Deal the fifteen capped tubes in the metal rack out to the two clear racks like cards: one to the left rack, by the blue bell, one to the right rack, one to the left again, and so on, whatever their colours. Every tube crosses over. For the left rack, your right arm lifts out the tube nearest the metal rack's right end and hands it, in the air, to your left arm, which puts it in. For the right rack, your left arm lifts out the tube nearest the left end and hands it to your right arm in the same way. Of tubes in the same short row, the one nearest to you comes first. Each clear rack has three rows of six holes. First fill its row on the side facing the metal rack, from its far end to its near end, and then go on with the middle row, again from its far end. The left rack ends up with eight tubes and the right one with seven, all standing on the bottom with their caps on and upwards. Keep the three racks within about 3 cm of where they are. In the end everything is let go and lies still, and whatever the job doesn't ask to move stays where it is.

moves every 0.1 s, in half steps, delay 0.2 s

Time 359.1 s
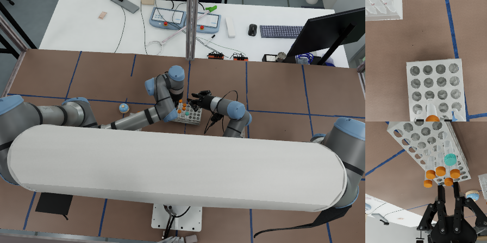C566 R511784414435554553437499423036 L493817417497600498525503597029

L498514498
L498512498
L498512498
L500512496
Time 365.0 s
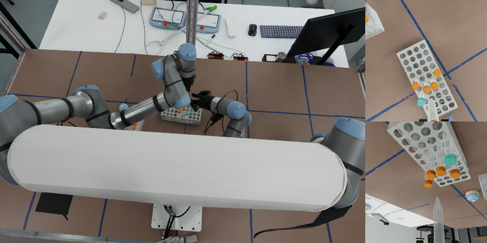C566 R511784414435554553437499423036 L508775416500600500562500579021

L502494500
hold
hold
hold
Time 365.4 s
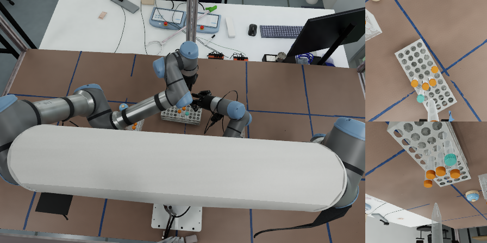C566 R511784414435554553437499423036 L509773416500600500564500577021

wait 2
R492490505
R487480509
R481472513
R479464518
R481466515
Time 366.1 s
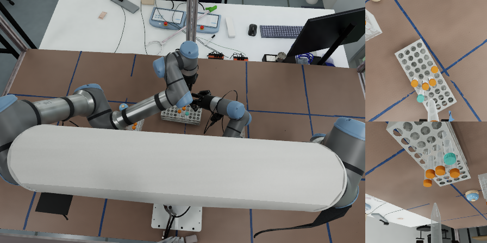C566 R510784414435555553437499422036 L509773416500600500564500577021

R487474513
R491482509
R494488506
R498492504
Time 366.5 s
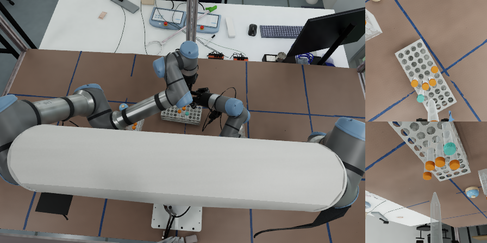C566 R508780416435555553437499422036 L509773416500600500564500577021

R498494502
R500496502
hold
hold
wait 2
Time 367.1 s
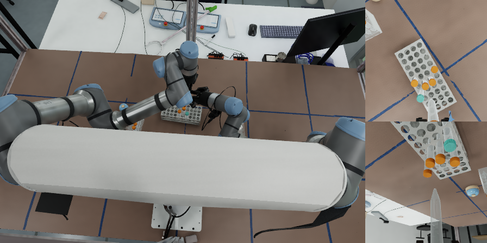C566 R507780416435554553437499423036 L509773416500600500564500577021

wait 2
R500500500500500500464
R500502500500500500464
R500500500500500500464
hold
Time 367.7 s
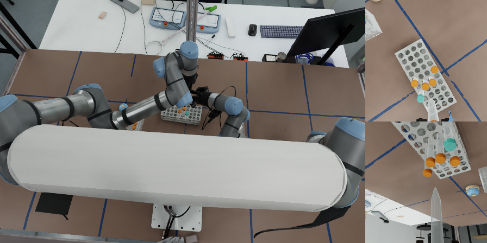C566 R507779416435554553437499423036 L509773416500600500564500577021

R500500500500500500474
R500500500500500500485
R500500500500500500485
R500500500500500500485
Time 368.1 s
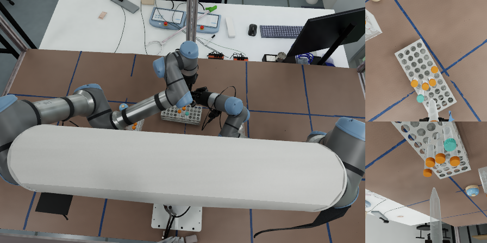C566 R507779416435554553437499423015 L509773416500600500564500577021

L500500500500500500515
L500500500500500500515
L498490502500500500515
L496478504500500500515
L496478504500500500511
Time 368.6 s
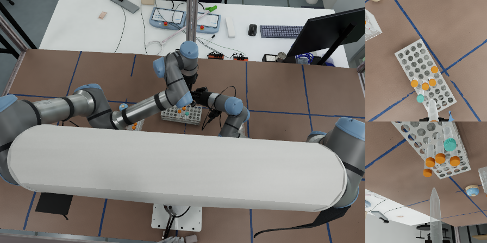C566 R507779416435554553437499423015 L509773416500600500564500577025

L498478504
L500484502
L502488502
L502492502
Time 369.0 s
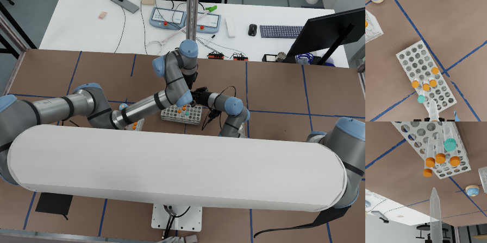C566 R507779416435554553437499423015 L508771416500600499564501577036

L502496502
hold
hold
hold
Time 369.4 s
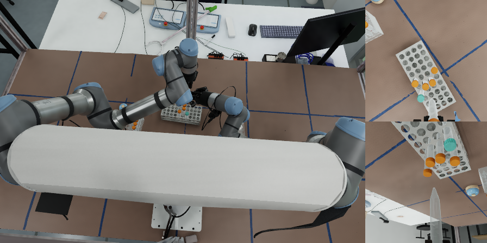C566 R507779416435554553437499423015 L508770416500600500564500577036

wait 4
L498504498
hold
R508512493500502500490
R530538476498508500490
R564578449496518500490
R606618414494528500490
R649646380492536501490
R629618398494530500490
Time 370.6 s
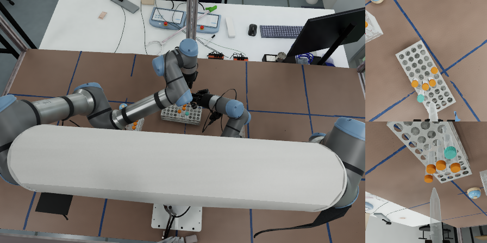C566 R512785413437555555433499426015 L508771416500600500564500577036

R659618378496536498490
R686608363498538498490
R654582388498532498490
R679570376500534498490
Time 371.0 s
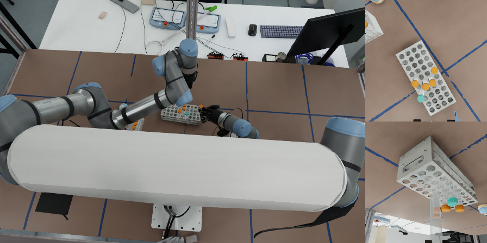C566 R530801399446557563423497436015 L508770416500600500564500577036

R693548375502534498490
R707530374504536500490
R706510382506534500490
R681492402508528499490
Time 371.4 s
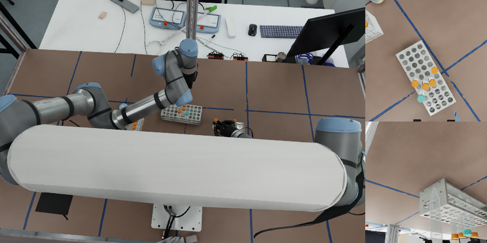C566 R552810384457557570414498448015 L508770416500600500564500577036

R637484429506520500490
R589484455504512500490
R552488474502508500490
R527494486
